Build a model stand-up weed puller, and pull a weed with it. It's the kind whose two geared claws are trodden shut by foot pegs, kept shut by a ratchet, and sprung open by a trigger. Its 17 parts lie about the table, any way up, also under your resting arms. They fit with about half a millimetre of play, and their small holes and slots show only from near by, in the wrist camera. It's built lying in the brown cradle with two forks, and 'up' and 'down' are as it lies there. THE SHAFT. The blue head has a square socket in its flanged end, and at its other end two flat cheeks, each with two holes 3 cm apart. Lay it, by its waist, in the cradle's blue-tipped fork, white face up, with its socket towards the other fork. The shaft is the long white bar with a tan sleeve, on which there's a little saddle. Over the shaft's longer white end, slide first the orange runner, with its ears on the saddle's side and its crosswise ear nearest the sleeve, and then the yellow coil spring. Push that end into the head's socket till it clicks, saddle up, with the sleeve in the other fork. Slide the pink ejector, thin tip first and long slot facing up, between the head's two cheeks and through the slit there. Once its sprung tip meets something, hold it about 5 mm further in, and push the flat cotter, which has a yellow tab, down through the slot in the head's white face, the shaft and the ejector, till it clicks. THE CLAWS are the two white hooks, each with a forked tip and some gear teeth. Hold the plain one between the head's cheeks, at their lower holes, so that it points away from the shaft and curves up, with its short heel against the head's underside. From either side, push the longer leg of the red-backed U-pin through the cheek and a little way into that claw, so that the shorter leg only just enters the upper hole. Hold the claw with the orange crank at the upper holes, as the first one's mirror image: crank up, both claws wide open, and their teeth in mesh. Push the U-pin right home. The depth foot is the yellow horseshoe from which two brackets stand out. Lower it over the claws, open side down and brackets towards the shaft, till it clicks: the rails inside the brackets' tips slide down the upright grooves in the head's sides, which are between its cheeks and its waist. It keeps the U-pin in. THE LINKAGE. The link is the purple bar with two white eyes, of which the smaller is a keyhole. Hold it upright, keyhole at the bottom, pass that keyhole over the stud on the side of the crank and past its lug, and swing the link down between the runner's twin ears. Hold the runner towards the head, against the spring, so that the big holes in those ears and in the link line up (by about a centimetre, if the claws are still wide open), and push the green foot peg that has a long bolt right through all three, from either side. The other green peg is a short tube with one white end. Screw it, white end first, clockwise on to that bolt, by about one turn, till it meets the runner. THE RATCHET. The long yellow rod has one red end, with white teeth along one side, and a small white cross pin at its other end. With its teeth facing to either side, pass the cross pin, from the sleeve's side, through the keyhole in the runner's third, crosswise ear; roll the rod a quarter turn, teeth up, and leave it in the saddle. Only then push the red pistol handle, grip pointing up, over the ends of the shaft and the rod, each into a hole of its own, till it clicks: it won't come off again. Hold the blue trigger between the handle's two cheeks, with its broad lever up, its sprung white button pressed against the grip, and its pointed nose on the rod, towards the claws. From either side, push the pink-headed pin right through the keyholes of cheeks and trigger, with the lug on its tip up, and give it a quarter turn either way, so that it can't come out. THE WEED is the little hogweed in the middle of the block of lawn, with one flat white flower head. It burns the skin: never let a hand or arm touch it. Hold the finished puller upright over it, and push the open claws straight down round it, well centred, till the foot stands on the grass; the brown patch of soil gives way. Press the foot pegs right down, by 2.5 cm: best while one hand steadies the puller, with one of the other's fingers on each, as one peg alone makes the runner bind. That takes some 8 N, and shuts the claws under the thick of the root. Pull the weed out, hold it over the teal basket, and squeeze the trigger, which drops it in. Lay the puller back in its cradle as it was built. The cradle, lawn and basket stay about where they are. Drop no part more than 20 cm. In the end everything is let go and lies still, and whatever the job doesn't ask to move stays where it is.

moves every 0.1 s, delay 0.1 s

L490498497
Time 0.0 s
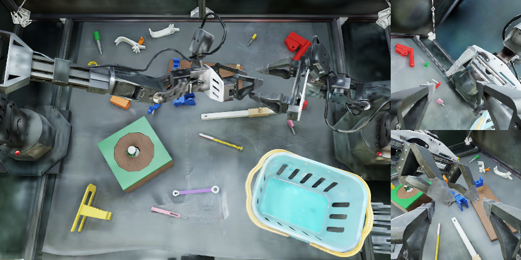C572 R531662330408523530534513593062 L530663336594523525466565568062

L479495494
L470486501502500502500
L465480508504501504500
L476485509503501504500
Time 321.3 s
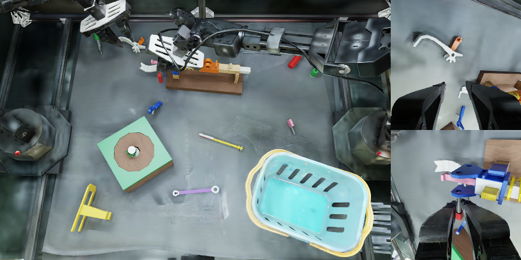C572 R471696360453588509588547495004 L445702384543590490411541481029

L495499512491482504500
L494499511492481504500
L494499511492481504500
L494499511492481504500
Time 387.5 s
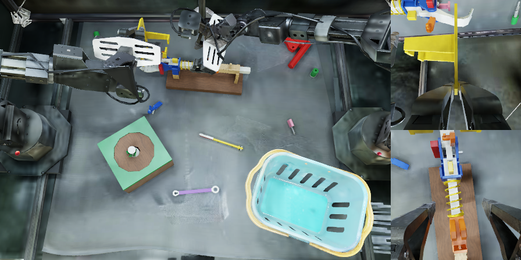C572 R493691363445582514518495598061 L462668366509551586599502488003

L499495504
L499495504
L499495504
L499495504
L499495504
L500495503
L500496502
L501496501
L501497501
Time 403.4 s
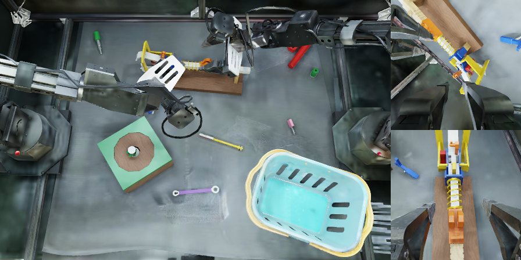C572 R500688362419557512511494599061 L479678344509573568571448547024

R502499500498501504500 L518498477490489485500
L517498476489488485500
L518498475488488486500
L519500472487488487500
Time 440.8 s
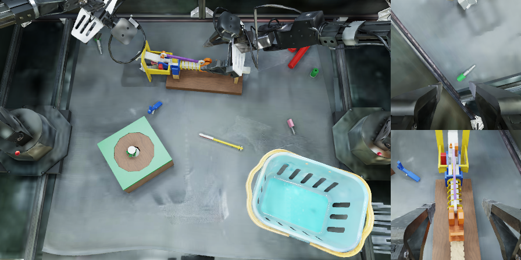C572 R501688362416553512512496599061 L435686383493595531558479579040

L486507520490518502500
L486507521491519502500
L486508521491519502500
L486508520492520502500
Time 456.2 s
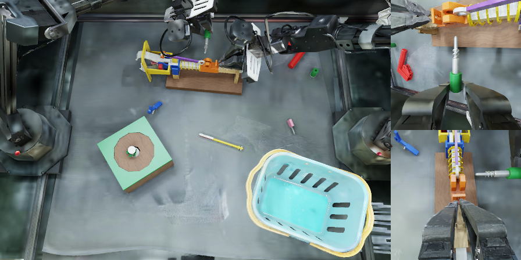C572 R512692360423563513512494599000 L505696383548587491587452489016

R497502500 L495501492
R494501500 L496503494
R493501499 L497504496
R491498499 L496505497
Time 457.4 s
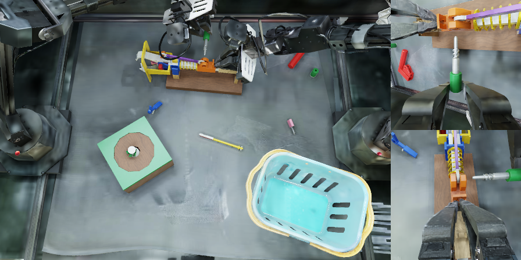C572 R510694360424563513513495599000 L504696382548588494587452489016

R493495499 L497504497
R493494499 L497503497
R493495498 L497504497
R493495498 L497504497
R493494498 L497504497
R493494499 L497503497
R493494498 L497504497
R493495498 L497504497
R493494498 L497503497
R493495498 L497504497
R493494498 L497504497
R493495498 L497504497
R493494498 L497504497
R493495498 L497503497
R493494499 L498503499
R493495498 L498502499
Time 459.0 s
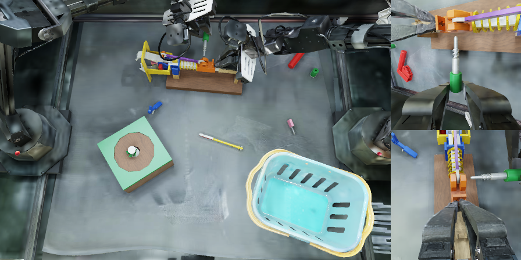C572 R509694360424563513513495599000 L504696381547588493587452489016

R493494499 L499502499
R493495498 L499502500
R493495498
R493495498 L499502499
R493495498
R493495498
R491494498 L499502499
R491494498 L498502498
R492496498 L498503497
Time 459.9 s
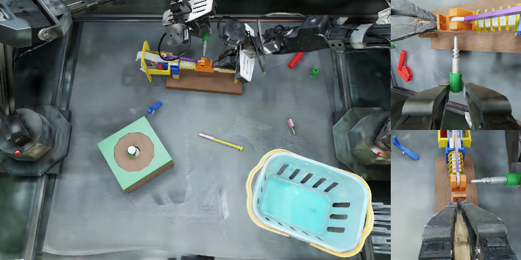C572 R508693360423563513512495599000 L504696381547588493587452489016

R493497499 L499503497
R495497499 L498502497
R496497499 L499502497
R497498499 L499502498
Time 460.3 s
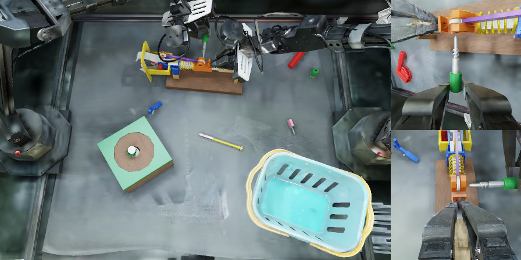C572 R507692360423562513512495599000 L503697381547588493587453489016

R497499498 L499502499
R497498498
R497498499
R497498499
R497498499
R498498498
R498498498
R497498499
R497498499
R497498498
R498498498
R498498498
R498498498
R497498499
R498498498
R498498499
R498498499
R498498499
R498498499
R498498499
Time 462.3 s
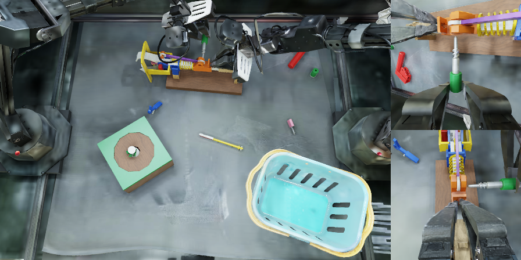C572 R507692360423562513512495599000 L503697380547588493587453489016

R498498499
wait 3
R500500500
R501502500
R502502501
R503503501
R504505501
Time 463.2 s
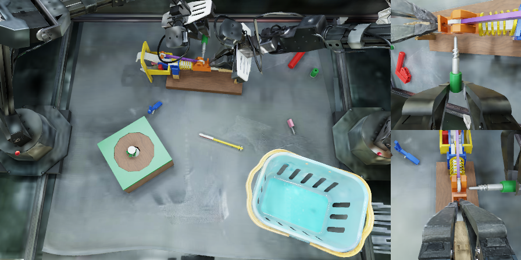C572 R506692360422562513512494599000 L503697380547588493587453489016

R505506502
R506507502
R508509502
R508509503
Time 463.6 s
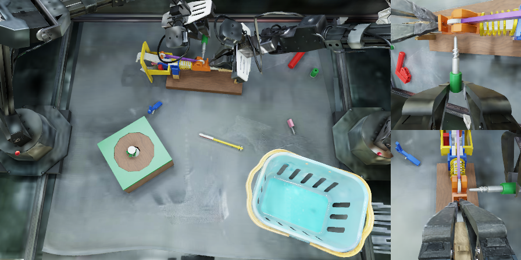C572 R506691360422561512511494599000 L503697380547588493587453489016

R508509502
R507508503
R508508503
R508508503
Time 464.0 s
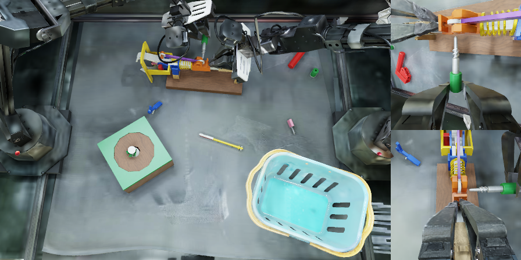C572 R506692360421561512511494599000 L503697380547588493587453489016

R508508503
R507508502
R507508502
R506506502
R506506502
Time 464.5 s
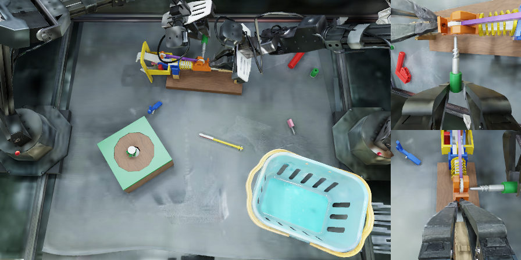C572 R506692360422561512511494599000 L503697380547588493587453489016

R507506503
R505504503
R503503502
R502502502
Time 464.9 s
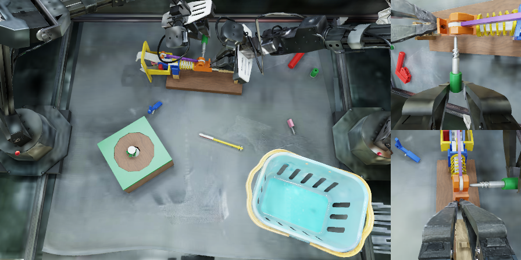C572 R507693360422562512511495599000 L503697380547588493587453489016

R502503502
R502502502
R502502502
R502501502
R502502502
R502502502
R502502502
R502501502
R502501502
R501500502
R501500502
R501500502
hold
L500499500500501500490
L499499499500502500490
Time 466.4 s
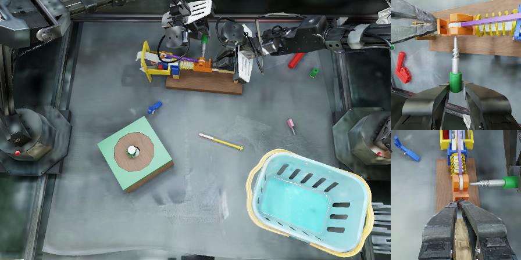C572 R507693360422562512511495599000 L503697380547588493587453489016

hold
hold
L499499499
L499499497
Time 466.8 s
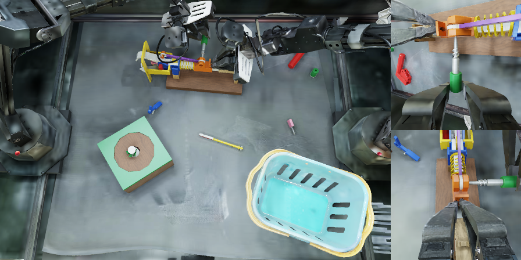C572 R507693360422562512511495599000 L503697380547588492587453487016

L499499496
L499500495
L500500494
L500500494
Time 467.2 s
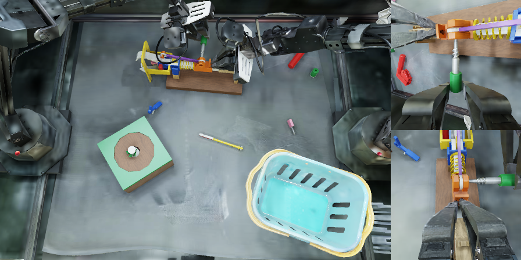C572 R507693360422562512511495599000 L502697379547588492587453487016

L500501494
L500501494
L500501495
L500501497
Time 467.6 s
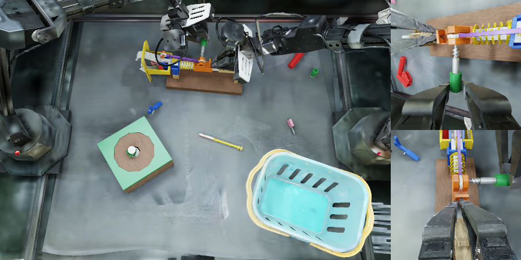C572 R507693360423562512511495599000 L502697377547588492587453487016

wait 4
R500500499
R500501498 L501500499
R500501497
R500501497
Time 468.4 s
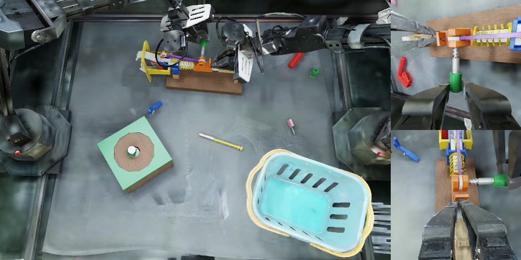C572 R507693360422562512512495599000 L502697377547588492587453487016

R500501497 L500500499
R500501497 L500500498
R500501497 L500500496
R500501497 L499499496
R500501497 L499499495
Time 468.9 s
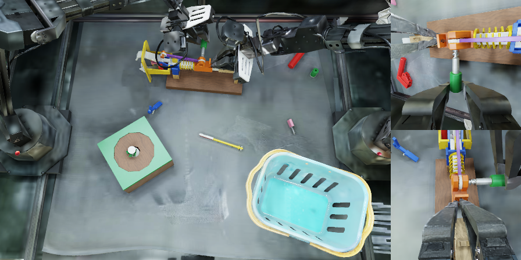C572 R507693360422562512512495599000 L502697376547588492587453487016

R500501497 L500500494
R500500497 L500500494
L499500495
L500499496
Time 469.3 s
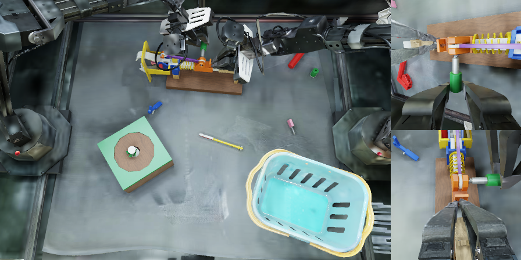C572 R508694360423562512512495599000 L502697374547588492587453487016

R499499499 L499500496
R499499499 L499500495
L500499495
L500499494
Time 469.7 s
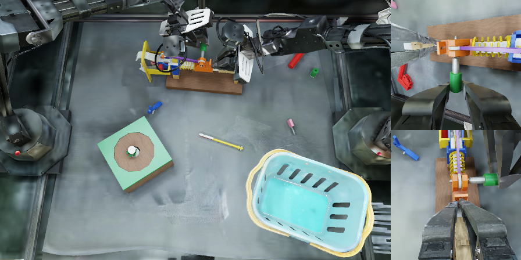C572 R508694360423562512512495599000 L502697373547588493587452487016

L500499492
L500499492
L500499493
R500500500 L500500500
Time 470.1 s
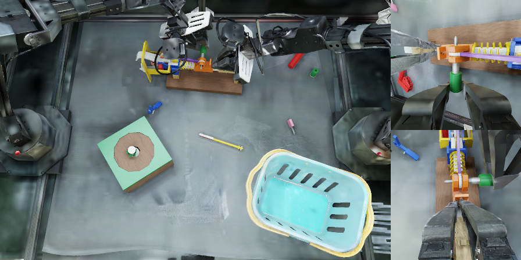C572 R508694360423562512512495599000 L502697371547588492587453487016

L500500500
hold
hold
L500500500
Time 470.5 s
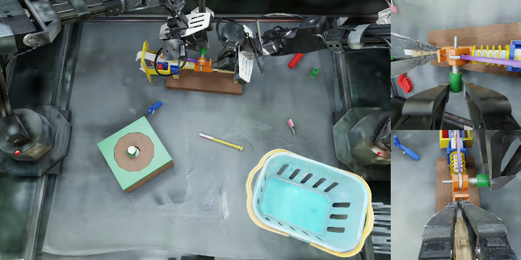C572 R508694360423562512511495599000 L502697371547588492587453487016

L500499499
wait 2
L500499498
L500499497
L500499496
L500498495
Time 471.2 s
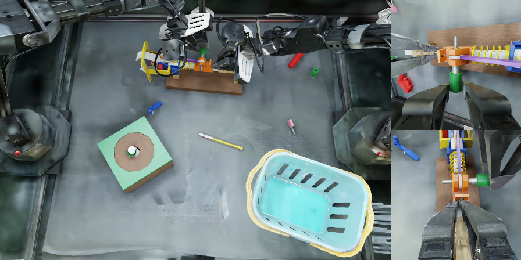C572 R508694360423562512512495599000 L502697370547588492587453487016

L500499494
L500499494
L500498494
L500498495
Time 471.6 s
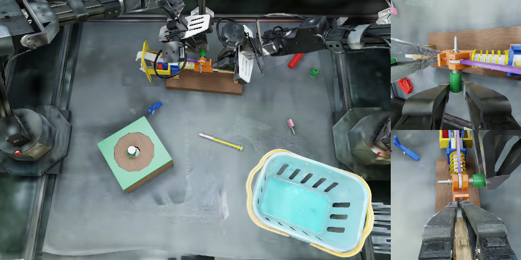C572 R508694360423562512512495599000 L502697369547588492587453487016

L500499494
L500499494
L500499495
L500499496
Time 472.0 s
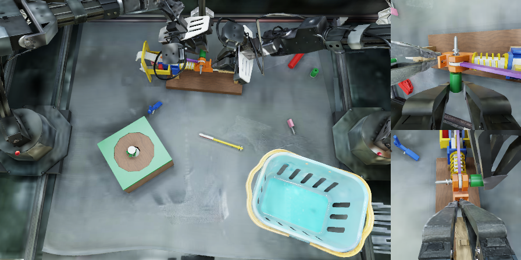C572 R508694360423562512512495599000 L502697368547588493587453488016

L500499497
L501498498
L501499498
L501499499
L500499498
hold
L501499499
L501499499
L500499498
hold
L501499499
L501499499
L501499499
L501499499
L500499498
hold
L501499499
L501498499
hold
R502500500
R504499499
R505497499
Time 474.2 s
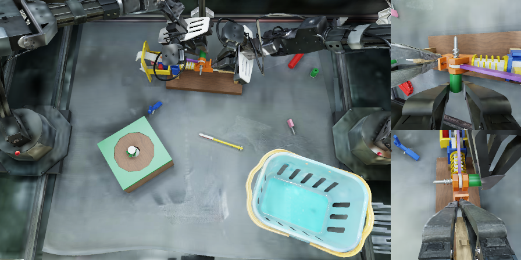C572 R508694360423562512511495599000 L502697367547588492587453487016

R506494500
R513481500
R521470500
R529469500503495497500
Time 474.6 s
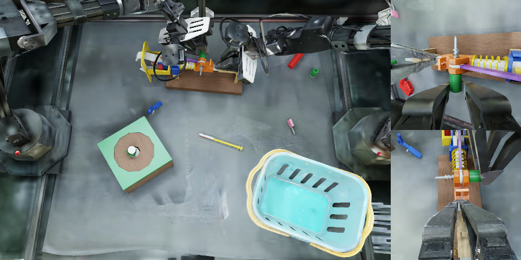C572 R511691359423563512511495599000 L502697367547588492587453487016

R535474499506489494500
R539489498508484490500
R539500499508483488500
R541508499507484486540
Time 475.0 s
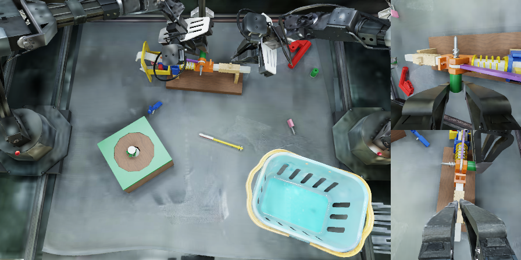C572 R522684358427568506497488599000 L502697367547588492587453487016

R542510501506486484540
R530506501504491489529
R530506503504493489509
R535507504504493487500
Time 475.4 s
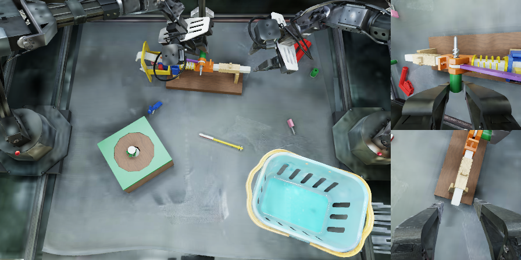C572 R534686357438579500478483596039 L502697367547588492587453487016

R533507505503494488500
R535507506503495488500
R538507506503495486500
R537506505502495486500
